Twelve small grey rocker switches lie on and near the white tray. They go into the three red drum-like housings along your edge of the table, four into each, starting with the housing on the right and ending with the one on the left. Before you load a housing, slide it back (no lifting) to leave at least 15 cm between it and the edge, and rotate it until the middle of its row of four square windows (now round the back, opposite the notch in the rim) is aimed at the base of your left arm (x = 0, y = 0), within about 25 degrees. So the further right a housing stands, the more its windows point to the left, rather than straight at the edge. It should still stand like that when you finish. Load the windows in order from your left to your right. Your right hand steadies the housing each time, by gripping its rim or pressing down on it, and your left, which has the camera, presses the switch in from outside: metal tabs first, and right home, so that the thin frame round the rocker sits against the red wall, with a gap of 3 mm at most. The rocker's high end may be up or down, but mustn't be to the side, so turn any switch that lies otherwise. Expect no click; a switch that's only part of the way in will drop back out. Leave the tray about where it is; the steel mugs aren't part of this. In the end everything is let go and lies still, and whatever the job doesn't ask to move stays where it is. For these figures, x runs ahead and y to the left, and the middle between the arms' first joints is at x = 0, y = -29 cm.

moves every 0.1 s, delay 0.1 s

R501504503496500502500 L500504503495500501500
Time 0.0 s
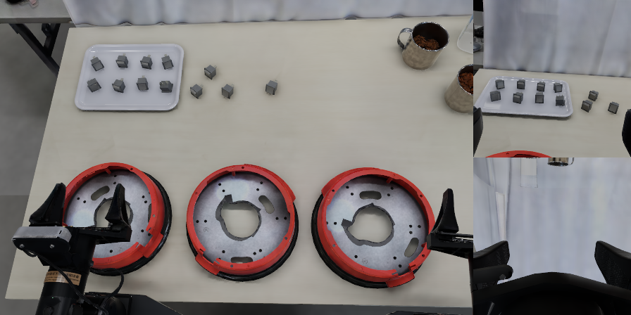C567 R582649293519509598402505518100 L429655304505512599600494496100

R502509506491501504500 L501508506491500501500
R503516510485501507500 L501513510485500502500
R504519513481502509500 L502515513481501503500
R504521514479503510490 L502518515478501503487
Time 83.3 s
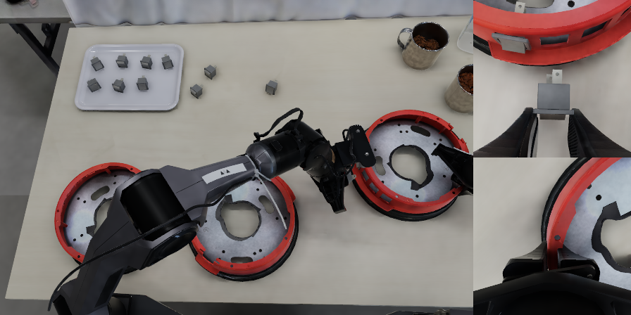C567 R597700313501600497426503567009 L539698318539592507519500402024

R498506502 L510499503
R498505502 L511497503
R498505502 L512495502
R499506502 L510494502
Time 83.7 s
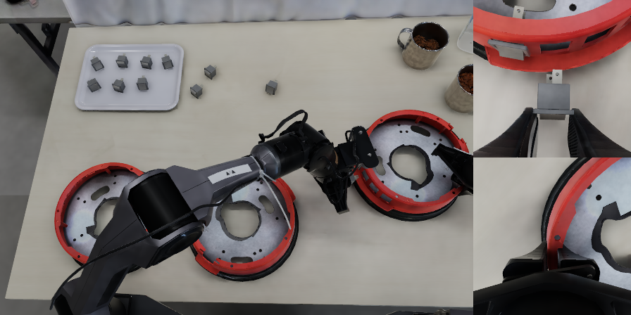C567 R597700313501600497426503567009 L541699319540591508519500402024

R499506502 L507495501
R499505502 L504495500
R499505502 L504496500
R498506502 L504495500
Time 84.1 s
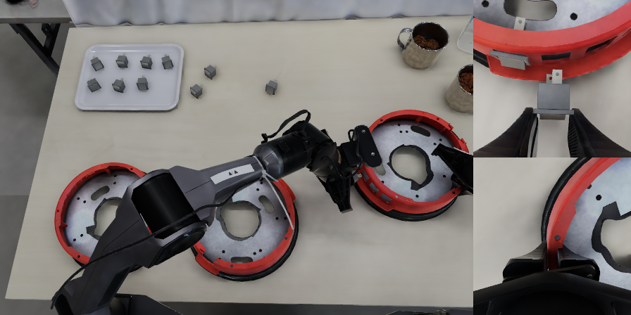C567 R597700313501600497426503567009 L542699319540591508519500402024

R498506502 L504495500
R499505502 L503496500
R499505502 L502497500
R498506502 L501498500
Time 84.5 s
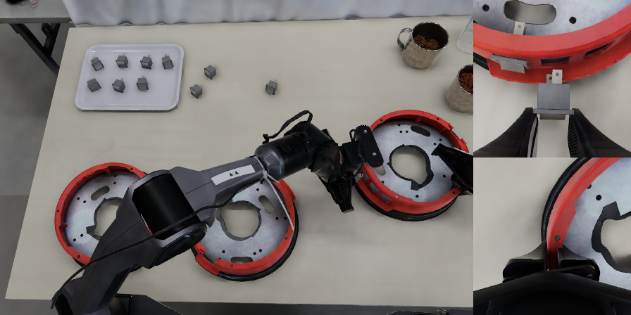C567 R597700313501600497426503567009 L543699319540591509519501402024

R499506502 L501498500
R498505502
R498505502
R499506502
R499506502
R499505502
R499505502
R498506502 L502499502499500500500
R499506502 L504500503
R499506502 L505500502
R498505502 L503505500
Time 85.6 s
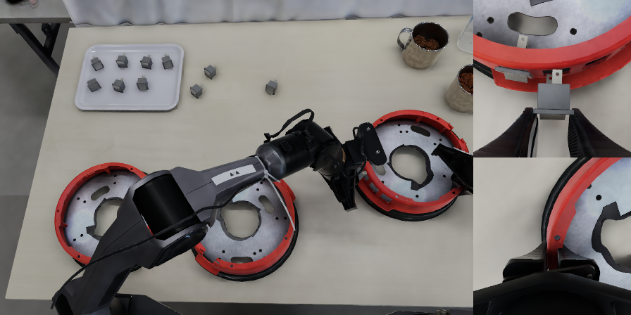C567 R597700313501600497426503567009 L545697319541591509519501402024

R498505502 L503506500
R499506502 L504505500
R499506502 L505506500
R498505502 L506506500
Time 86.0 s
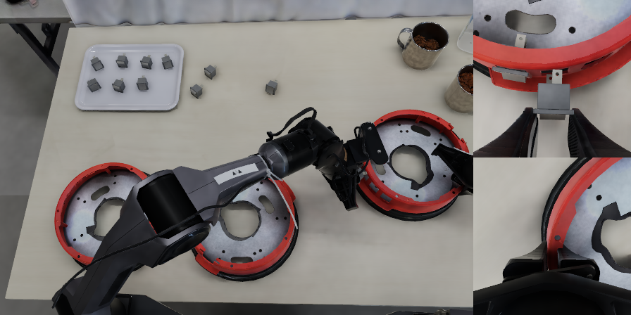C567 R597700313501600497426503567009 L545697319540591508519501402024

R498505502 L506505500
R498506502 L506504500
R498506501 L505504500
R498505501 L503503500
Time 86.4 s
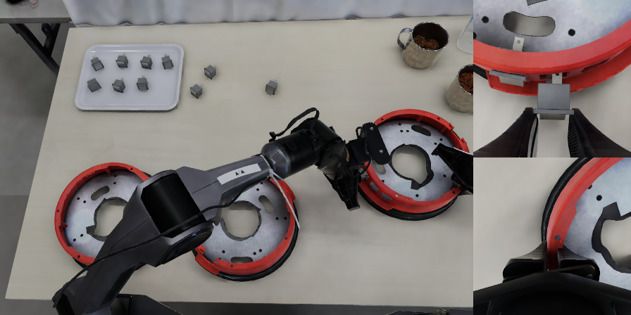C567 R597700313501600497426503567009 L546698320540591509519501402024

R498505501 L502503500
R498505501 L501503499
R498505501 L501503499
R498505501 L500503499
